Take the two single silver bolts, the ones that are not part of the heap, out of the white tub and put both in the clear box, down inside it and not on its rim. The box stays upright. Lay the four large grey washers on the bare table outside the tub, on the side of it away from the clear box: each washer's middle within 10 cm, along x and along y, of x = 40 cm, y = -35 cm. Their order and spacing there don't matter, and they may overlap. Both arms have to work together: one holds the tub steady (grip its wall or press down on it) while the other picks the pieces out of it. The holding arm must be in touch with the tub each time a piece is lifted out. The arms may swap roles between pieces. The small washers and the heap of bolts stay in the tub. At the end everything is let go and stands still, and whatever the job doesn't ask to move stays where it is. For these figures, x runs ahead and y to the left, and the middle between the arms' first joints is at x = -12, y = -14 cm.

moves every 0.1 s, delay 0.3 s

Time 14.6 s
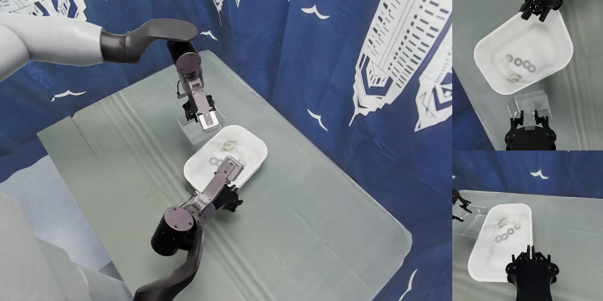C558 R502678326550561561574507433003e453649209 L478674384508599507407510465031e395593369

L499522502500499500514
L499511501500499500511e504496500
L500503502500500500508e503493501
L499499504
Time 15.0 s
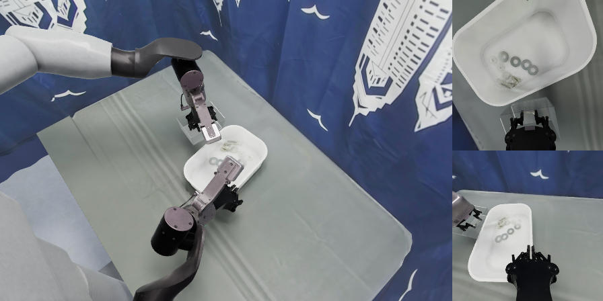C558 R502678326550561561574507433003e453649209 L478687384508599506407510464032e398598367

L500499503
L500499502
L500499503
L500499502
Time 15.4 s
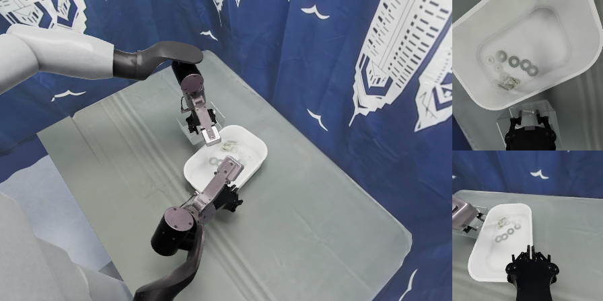C558 R502678326550561561574507433003e453649209 L478689384508600506407510463041e399597367

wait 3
L500487500
L500474500
L504457498501502499509
L508447495501505499509
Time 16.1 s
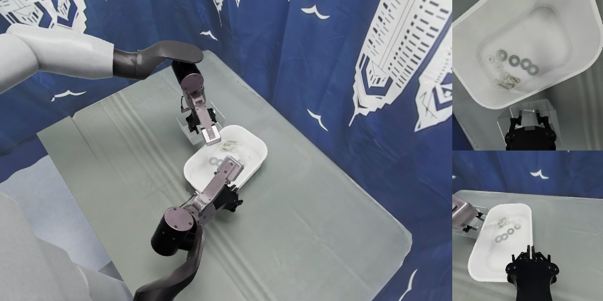C558 R502678326550561561574507433003e453649209 L478688384508600506407509464041e399596367

L523461487502518499506
L535480481503529499500e528479493
L538494475503532501500e536483488
L538495479505532501500
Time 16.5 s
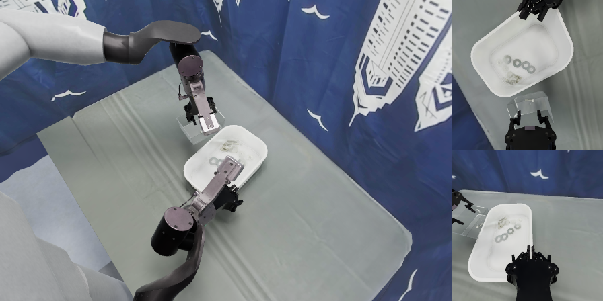C558 R502678326550561561574507433003e453649209 L480673383508599507405510471048e398590369

L539497478505532500500
L539499476504532500500
L535512480503528502500
L531524484504524503500
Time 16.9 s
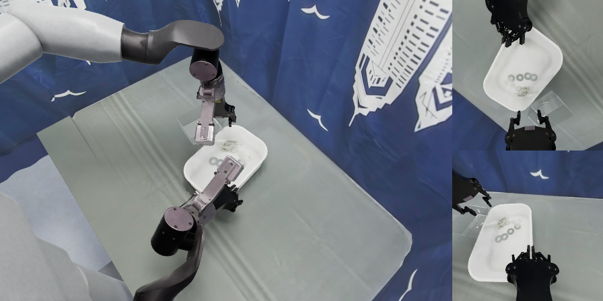C558 R502678326550561561574507433003e453649209 L494669374511599508402509517049e410585364

L516537492503512504500
L504542498502502504500
L498536503502499504500
L498528500501499503500
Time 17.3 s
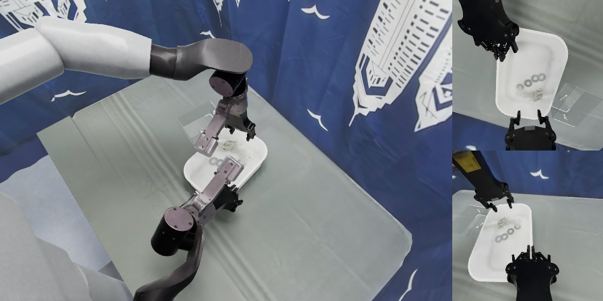C558 R502678326550561561574507433003e453649209 L508675367511599509415505552049e424587354

L500515499
L499507499
hold
hold
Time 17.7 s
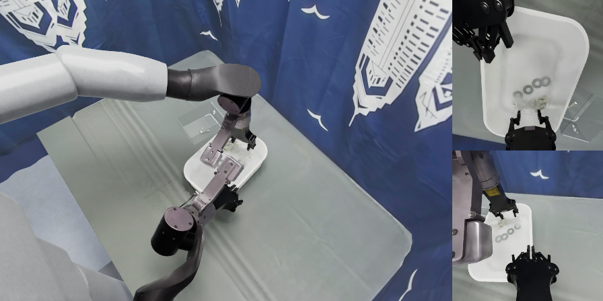C558 R502678326550561561574507433003e453649209 L508687367507599511415500552049e430594345

hold
L500503500
L500505502
L500507501
L499507501
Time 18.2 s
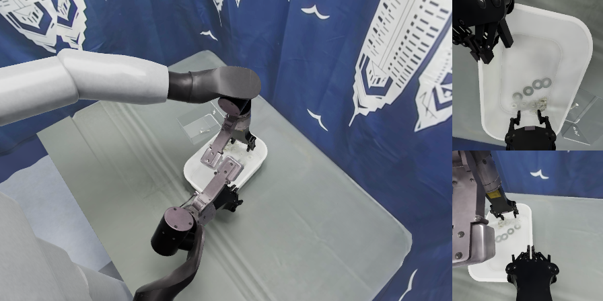C558 R502678326550561561574507433003e453649209 L508688367507599511415500552049e431595344

L500505499500503500500
L502505497499507500500
L503504494500512500490
L503505491500515500490
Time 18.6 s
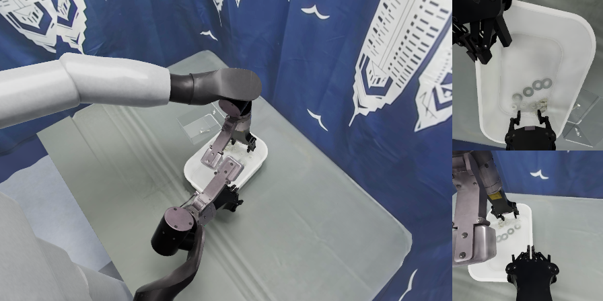C558 R503678326550561561574507433003e453649209 L508689367507599511415500553049e432596342

L503505488499517499485
L503505486499517499489
L504505485499516500486
L505506484499515500490
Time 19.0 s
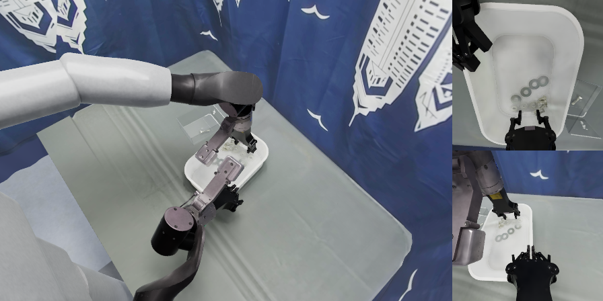C558 R503678326550561561574507433003e453649209 L510689367510599511428499570039e432595342

L506506483498511499487
L504505488499509500491
L502499490499502500494
L499493495499495500500
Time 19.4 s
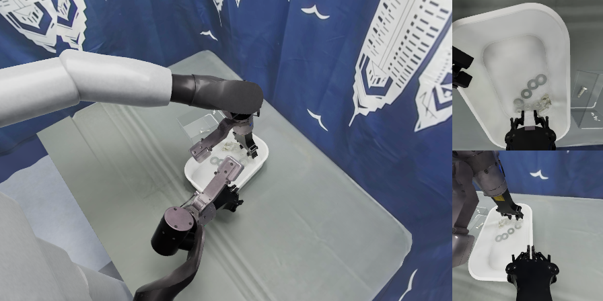C558 R503678326550561561574507433003e453649209 L512689363512599509442500582025e433594342

L498493503499491499523
L500495508500490498523e493504508
L499498507499491498517e493506507
L499501501498495499500
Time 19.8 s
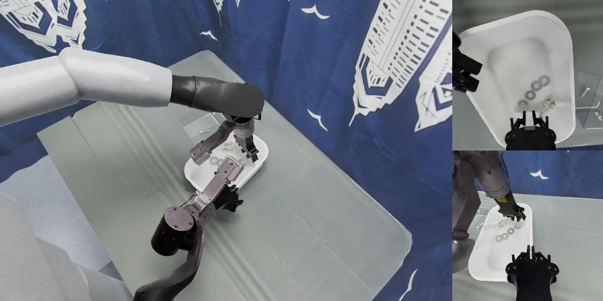C558 R503678326550561561574507433003e453649209 L512688361512599508442500582021e432593343

L499500502499495499500
L499500504499493499500
L498500506499492499500
L498500505499493499500
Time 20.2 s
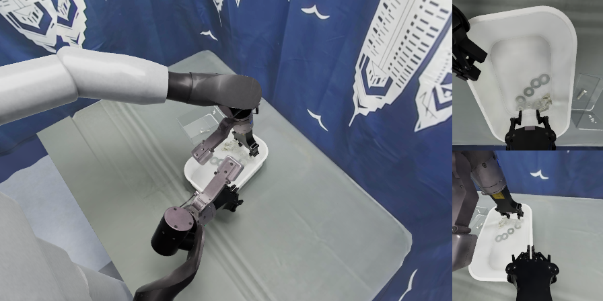C558 R503678326550561561574507433003e453649209 L512687364513599510434502575041e430594345

L499500503499496499500
hold
hold
hold
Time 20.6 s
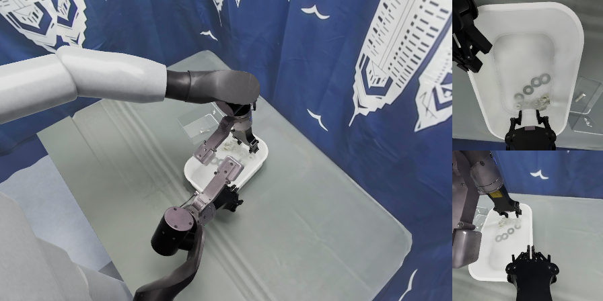C558 R503678326550561561574507433003e453649209 L512687366514598510427503569041e430594346

hold
L499501500502499501510
L499502501503498503510
L499504500503498503507
L500505501503497502500
L499505502
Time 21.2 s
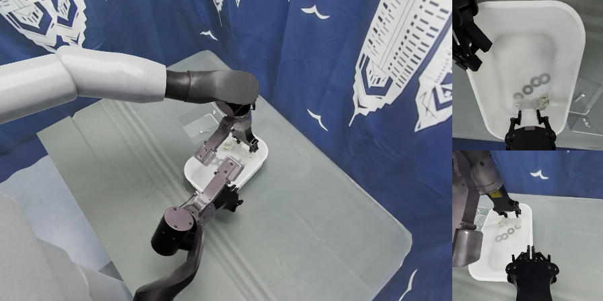C558 R503678326550561561574507433003e453649209 L511687366513598512426502567046e430595345

L500505501
L500503502
L500501502
L499501502
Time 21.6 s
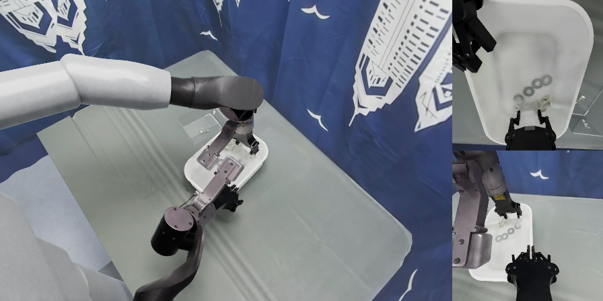C558 R503678326550561561574507433003e453649209 L511689366510598515424498565050e432596342

L499501502
L499501502
L500501502
L500501502
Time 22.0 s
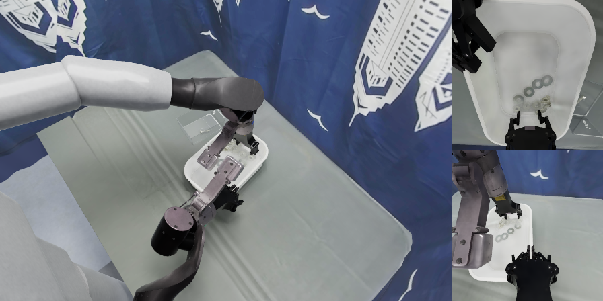C558 R503678326550561561574507433003e453649209 L511689366510598515424498565050e432596342

L499501502
L499501502
L499501502
L499501502
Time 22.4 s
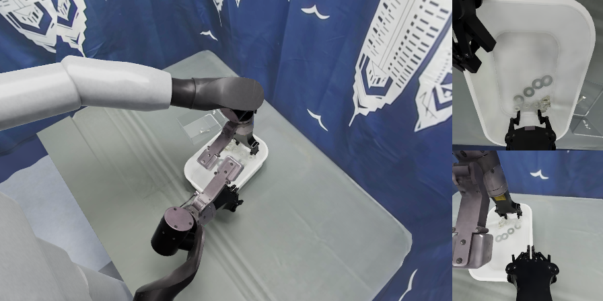C558 R503678326550561561574507433003e453649209 L511689366510598515424498565050e432596341

L499501502
L500500501500501499500
L500500499499503499500
L501500498498503499492
L501500497498503499491
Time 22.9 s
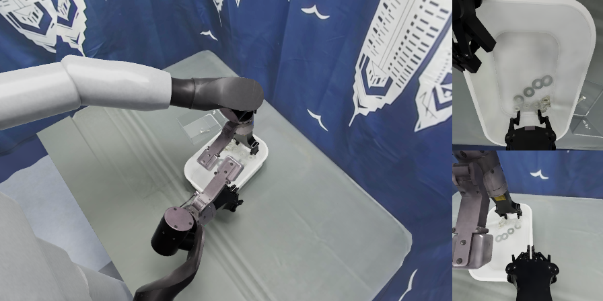C558 R503678326550561561574507433003e453649209 L511689366510598515425498566050e432596342

L503500496499503499484
L503500494499504499488
L504501493499504499484
L503501494499504500489
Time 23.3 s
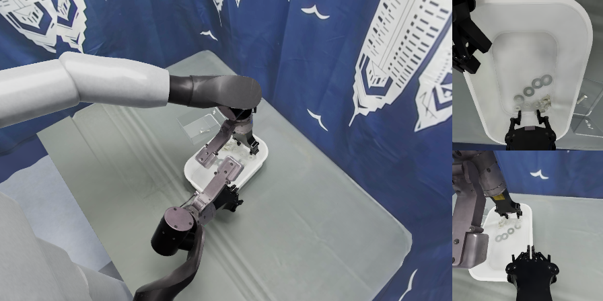C558 R503678326550561561574507433003e453649209 L512689366513598512427501568042e431596343

L503502494500505500485
L504502494500506500490
L501496497499503500494
L499491500499499500500
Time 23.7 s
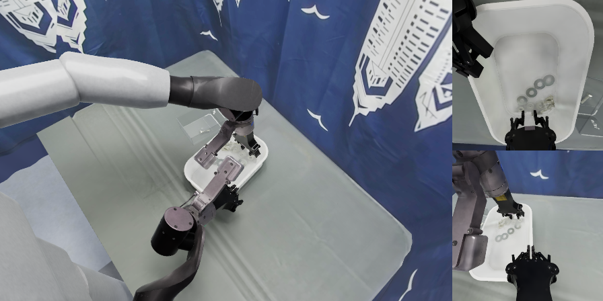C558 R503678326550561561574507433003e453649209 L513689363514598510431503572024e431596343

L498491505500497500525
L498495506499497500525
L497498506499498500518
L496499507499498499500e494504506
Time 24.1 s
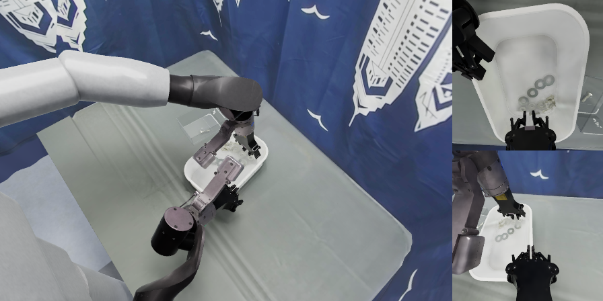C558 R503678326550561561574507433003e453649209 L513688362514599509432503574020e431595344

L496499507499497499500
L497500504499497500500
L498500502
hold
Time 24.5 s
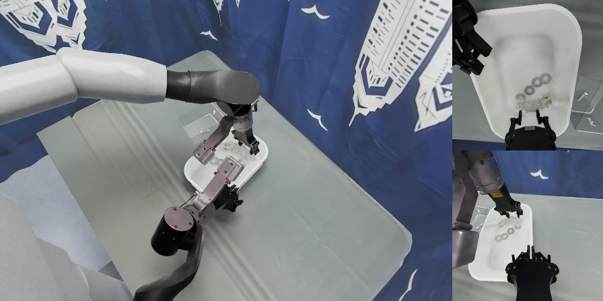C558 R503678326550561561574507433003e453649209 L512687365515599508430505571041e430595346

hold
hold
L502502499499502500506
L503505498498504500506
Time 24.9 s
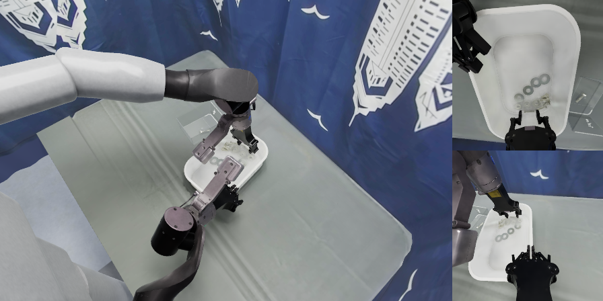C558 R503678326550561561574507433003e453649209 L511687366514599508429505570041e429596346

L502507500
L500507502
L500507502
L500506501
L499504500500500500477
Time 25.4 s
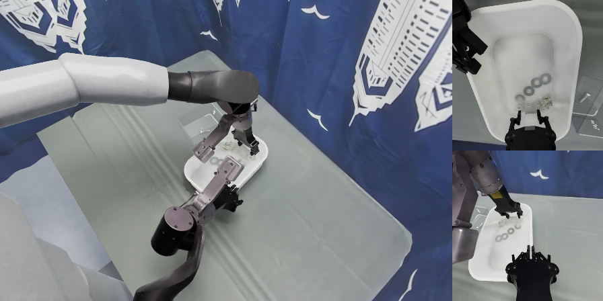C558 R503678326550561561574507433003e453649209 L512689365515599505431507572046e431597344

L499503501500499500476
L499503500500499500483
L499502500500500500492
L499502500500500500492
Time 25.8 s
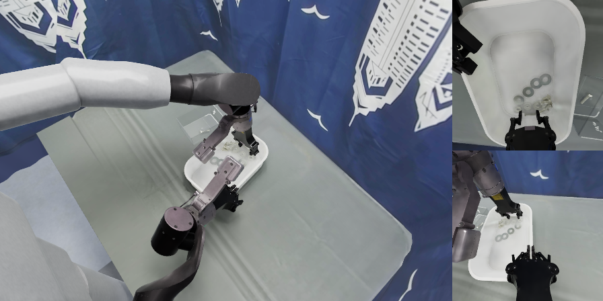C558 R503678326550561561574507433003e453649209 L512690365515599505431506572036e432597342

L499502500500500501492
L499502500
L499502500
L499502500
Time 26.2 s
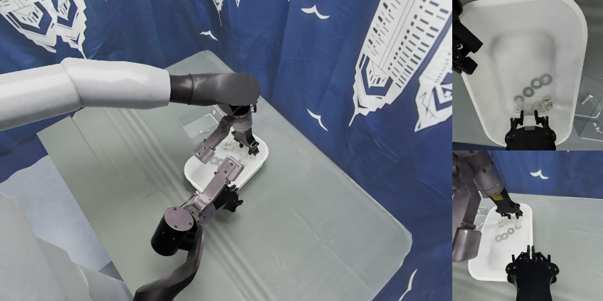C558 R503678326550561561574507433003e453649209 L512690365515599505431507572031e432598342

L499502500
L499488499
L498475499
L498452501500499499490
L495439502500496499490
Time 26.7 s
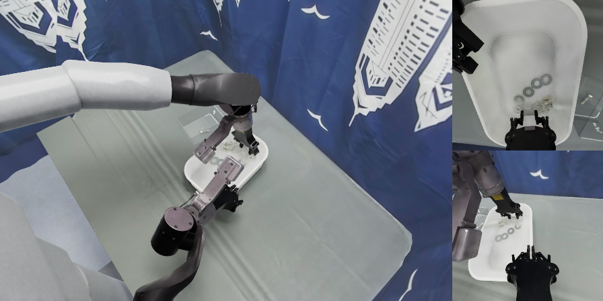C558 R503678326550561561574507433003e453649209 L512690365514599505431506572031e431597342

L481456513499483498490
L468480523498470498490
L457498529496465500490
L458502527496465499490
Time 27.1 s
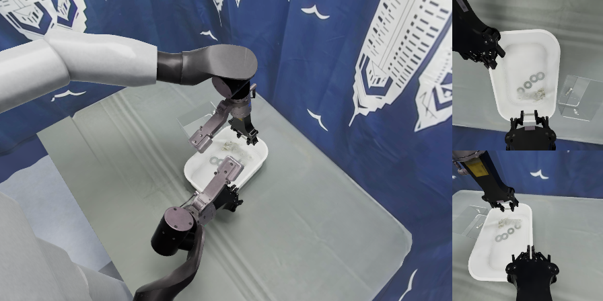C558 R503678326550561561574507433003e453649209 L509673366513599506425506566031e424590353

L457505527496464500490
L456506526496464500490
L460505525496467500490e468495514
L463505523497470500490e471492511
